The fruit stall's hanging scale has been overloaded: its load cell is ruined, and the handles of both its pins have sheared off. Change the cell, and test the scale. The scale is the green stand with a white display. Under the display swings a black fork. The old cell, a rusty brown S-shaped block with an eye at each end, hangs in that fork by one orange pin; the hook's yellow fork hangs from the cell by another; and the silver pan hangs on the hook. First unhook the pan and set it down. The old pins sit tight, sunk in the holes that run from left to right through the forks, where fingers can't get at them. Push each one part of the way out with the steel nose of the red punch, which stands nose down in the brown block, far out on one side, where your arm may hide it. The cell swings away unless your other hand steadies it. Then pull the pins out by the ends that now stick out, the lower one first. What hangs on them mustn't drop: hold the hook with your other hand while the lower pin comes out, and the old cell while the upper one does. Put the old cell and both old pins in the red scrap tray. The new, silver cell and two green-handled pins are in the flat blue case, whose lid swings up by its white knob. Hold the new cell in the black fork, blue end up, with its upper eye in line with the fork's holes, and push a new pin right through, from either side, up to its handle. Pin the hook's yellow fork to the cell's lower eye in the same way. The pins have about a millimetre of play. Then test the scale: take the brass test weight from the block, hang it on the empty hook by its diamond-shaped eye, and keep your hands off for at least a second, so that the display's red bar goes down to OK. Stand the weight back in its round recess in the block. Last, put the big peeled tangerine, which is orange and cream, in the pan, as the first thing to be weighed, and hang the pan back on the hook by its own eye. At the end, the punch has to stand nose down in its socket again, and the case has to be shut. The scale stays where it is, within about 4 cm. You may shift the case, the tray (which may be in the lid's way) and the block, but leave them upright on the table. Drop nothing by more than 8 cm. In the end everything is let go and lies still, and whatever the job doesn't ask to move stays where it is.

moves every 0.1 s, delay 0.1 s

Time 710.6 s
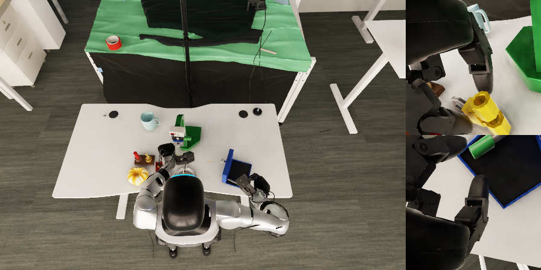C560 R555776342454586523545501589033e567714288 L461781382492600501502501400034e447732324

L501503499500499499505
L502502499500500499505
R498499501 L501502498499500499505
L501502498499500499505
L501502498499500499505
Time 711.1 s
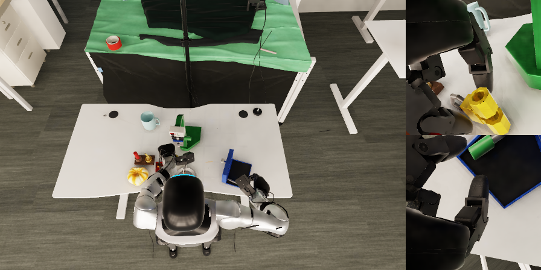C560 R554776342453585524546501589033e567714288 L461782382492600501503501400034e447732324

L501502498499500499505
L501501498499500499505
L500501499499500500505
L500501499500500500505
L499501500500500500505
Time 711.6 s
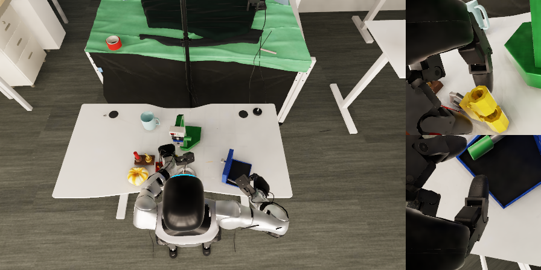C560 R554776342453585524546501589033e567714288 L461782381494600500503500400034e447732324

L500500500500500500505
L500500500500500500505
L500500500500500500505
L500500500500500500505
L500500500500500500464
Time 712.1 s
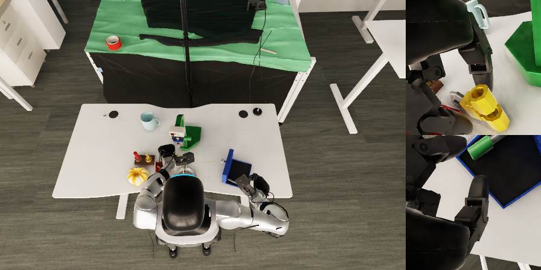C560 R554776342453585524546501589033e567714288 L461783381494600500503500400034e447732324

L500500500500500500464
L500500500500500500477
L500500500500500500486
L500500500500500500486
L500500500500500500486
